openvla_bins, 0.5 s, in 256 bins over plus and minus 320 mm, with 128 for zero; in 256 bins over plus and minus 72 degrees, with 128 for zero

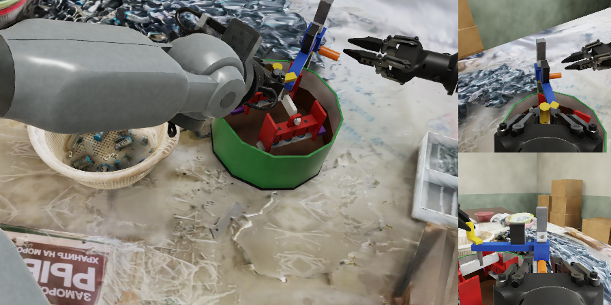R 221 -191 988, -92 -29 28, 40 -73 55, 30. L 76 -133 887, 38 -20 90, 81 54 -23, 17. Camera 851, 14 -56 -82

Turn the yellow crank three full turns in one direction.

128 128 128 128 128 128 87 129 119 134 128 128 128 0
